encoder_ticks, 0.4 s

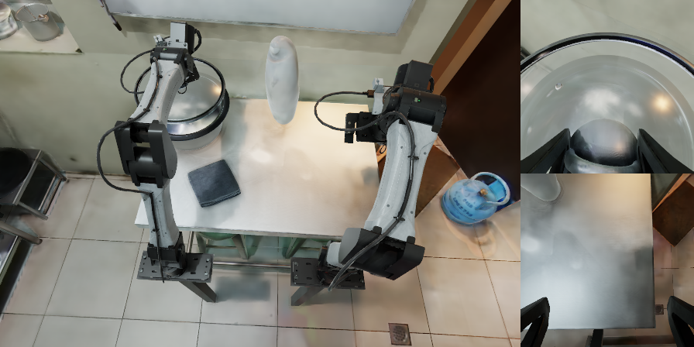R joints -15 77 97 -83 -7 -12, 276 -275 307, 47 -1 -88, -2 -100 -1, 98. L joints -2 117 116 -51 -23 -26, 528 261 235, 58 36 -73, 53 -85 -1, 55. Camera -169 -19 877, 49 1 -87, 4 -100 2
1875,2927,3157,1103,1969,1908,98,2020,3374,3364,1467,1786,1750,55

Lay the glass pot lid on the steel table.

1635,2848,3121,1251,1789,1797,98,1913,3150,3063,1562,1853,1838,14
